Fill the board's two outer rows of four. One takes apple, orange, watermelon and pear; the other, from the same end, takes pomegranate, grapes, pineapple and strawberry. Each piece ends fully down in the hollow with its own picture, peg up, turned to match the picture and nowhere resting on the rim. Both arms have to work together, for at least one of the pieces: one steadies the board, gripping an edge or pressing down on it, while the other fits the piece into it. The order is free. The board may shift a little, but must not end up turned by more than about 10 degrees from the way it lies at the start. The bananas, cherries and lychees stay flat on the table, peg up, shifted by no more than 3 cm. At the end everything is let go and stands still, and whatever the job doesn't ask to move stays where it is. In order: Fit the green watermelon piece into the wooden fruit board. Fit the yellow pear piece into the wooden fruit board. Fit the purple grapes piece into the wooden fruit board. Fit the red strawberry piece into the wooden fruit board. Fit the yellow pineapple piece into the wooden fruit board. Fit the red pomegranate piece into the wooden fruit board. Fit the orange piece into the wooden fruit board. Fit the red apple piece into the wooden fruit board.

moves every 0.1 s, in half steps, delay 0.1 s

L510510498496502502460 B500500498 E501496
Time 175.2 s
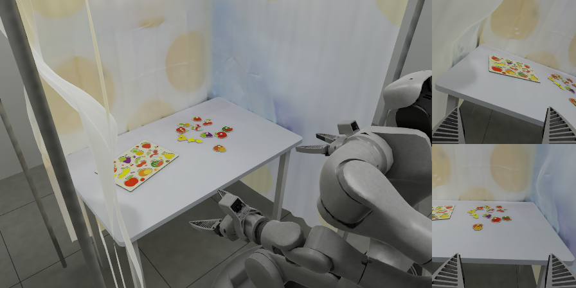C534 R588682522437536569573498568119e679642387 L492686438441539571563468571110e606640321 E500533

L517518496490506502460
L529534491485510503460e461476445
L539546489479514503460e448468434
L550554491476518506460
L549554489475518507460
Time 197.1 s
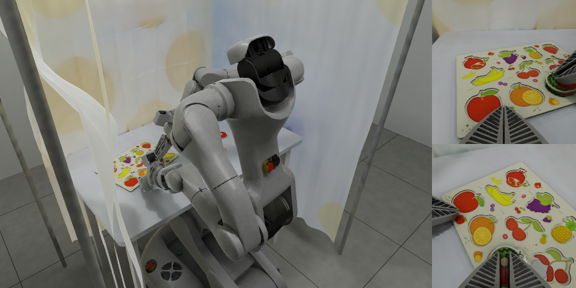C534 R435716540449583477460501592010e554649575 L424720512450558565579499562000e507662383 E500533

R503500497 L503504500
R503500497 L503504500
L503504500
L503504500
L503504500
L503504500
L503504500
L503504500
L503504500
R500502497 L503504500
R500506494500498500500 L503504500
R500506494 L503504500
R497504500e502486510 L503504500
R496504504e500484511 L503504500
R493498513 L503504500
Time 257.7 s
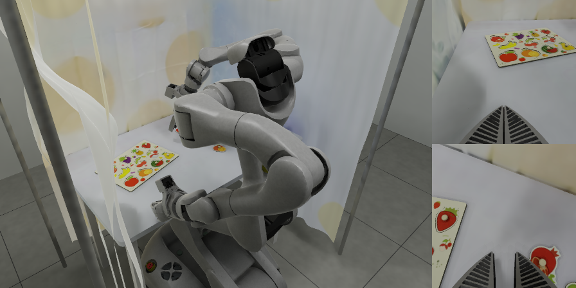C534 R451709596461590517541501591028e561618587 L446710465451561563578499562000e532599367 E500533

R525502529501506504500
R526506528501506501500
R527506529501506501500
R522504524
R517508519501504501500
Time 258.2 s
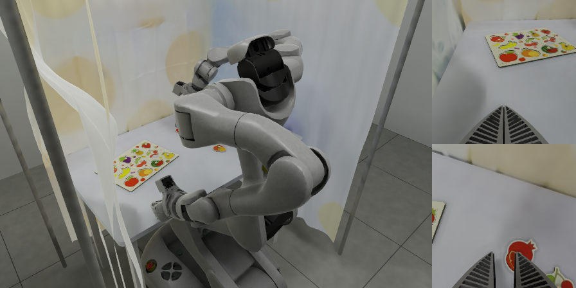C534 R457710603459589519545501589028e569619587 L446710465451561563578499562000e532599367 E500533

R513508515
R510508513
R509506511500502500500
R509508511
R509506511500502500500
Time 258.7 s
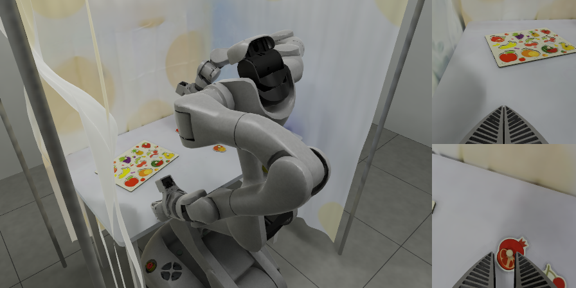C534 R459712605459589520546501589028e571619586 L446710465451561563578499562000e532599367 E500533

R509506511
R507506510501502501500
R504504507
hold
hold
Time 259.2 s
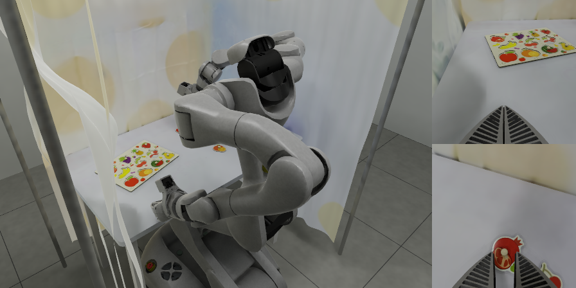C534 R460713607459589521547501588028e572620586 L446710465451561563578499562000e532599367 E500533

hold
R493508507
R486514509
R487512504
R490512502
R492514503
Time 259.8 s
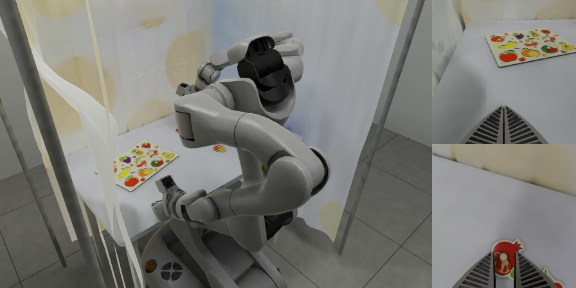C534 R457715608459589521547501588028e570621586 L446710465451561563578499562000e532599367 E500533

R492514503
R492512503
R496510501
R499510501
R500510500
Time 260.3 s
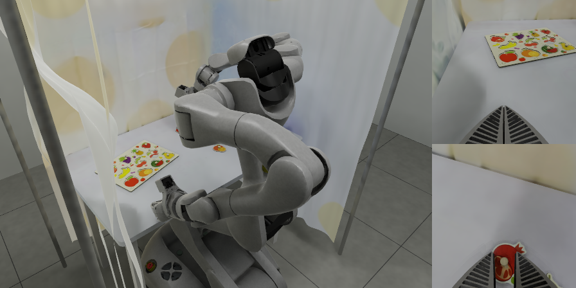C534 R456718609459589521547501588028e569622586 L446710465451561563578499562000e532599367 E500533

R500508500500502500496
R500506500
hold
hold
hold
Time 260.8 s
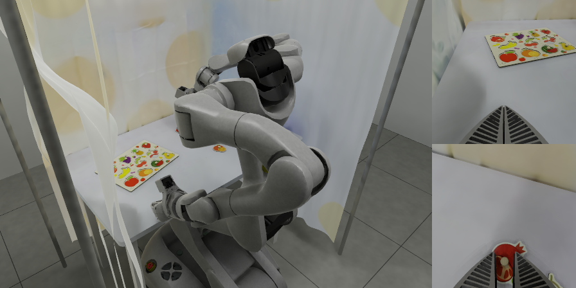C534 R456719608459589521548501588024e568622586 L446710465451561563578499562000e532599367 E500533

hold
R500500500499500499483
R500500500499500499483
hold
hold
R500496497
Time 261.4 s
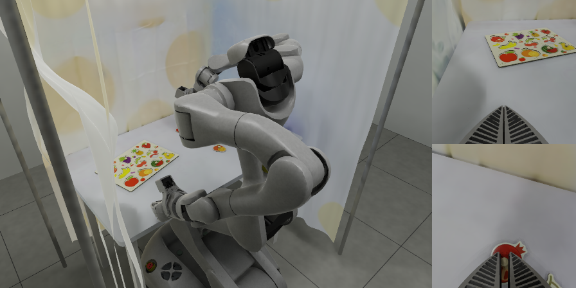C534 R456719609460589521548501588010e568622586 L446710465451561563578499562000e532599367 E500533

R500492497
R499482501
R497474503
R486462492501494501500
R476454476501488501500
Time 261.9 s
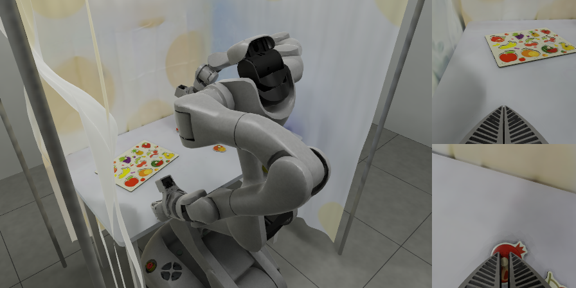C534 R456715607460589520546501589010e567621586 L446710465451561563578499562000e532599367 E500533

R463458464501484501500
R455468454501480501500
R451476447500478503500
R450478449501478501500
R450482449501478501500e458508501
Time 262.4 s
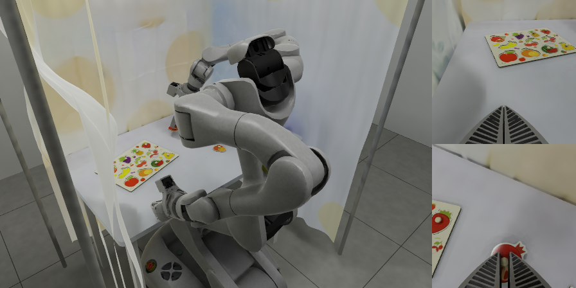C534 R445708595456589512529501596010e560619587 L446710465451561563578499562000e532599367 E500533

R448482450501476501500e458510498
R461500443499478499500
R457498444500478500500
R452494446500478500500
R452492446500478500500
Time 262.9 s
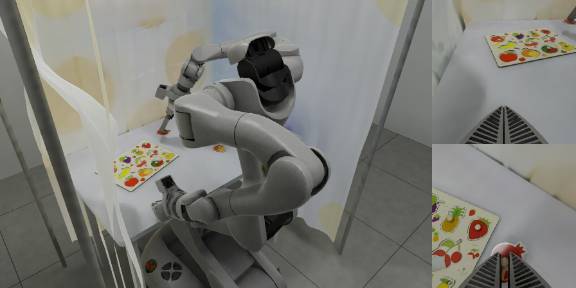C534 R435707582455589504512502599010e550619587 L446710465451561563578499562000e532599367 E500533

R450490449501476501500
R450492449501476501500
R451492447501478501500e449512487
R451492447501478501500e449514484
R458506440499478499500
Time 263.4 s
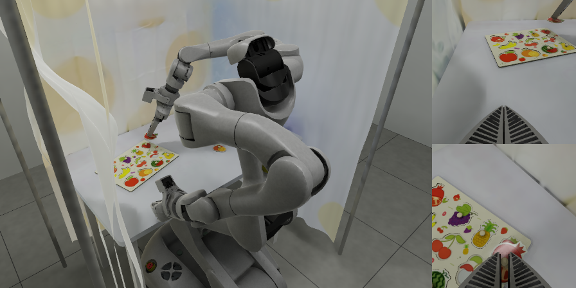C534 R422705568455589495490501599010e536619584 L446710465451561563578499562000e532599367 E500533

R456504441500478500500
R454500444500478500500
R454502447500476500500
R451500447501476501500
R452500446501478501500
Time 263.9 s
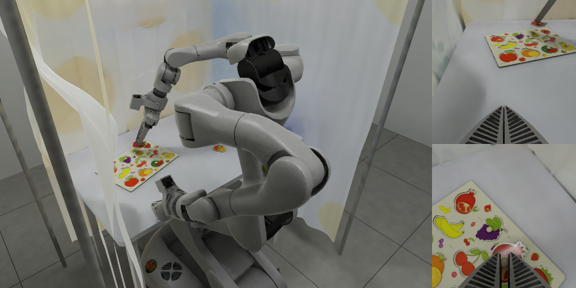C534 R411707554457589485470501595010e523619579 L446710465451561563578499562000e532599367 E500533

R448500444500478503500
R448500444500478503500
R448502444500478503500
R450502446501478501500e448508459
R450506446501478501500e448510453
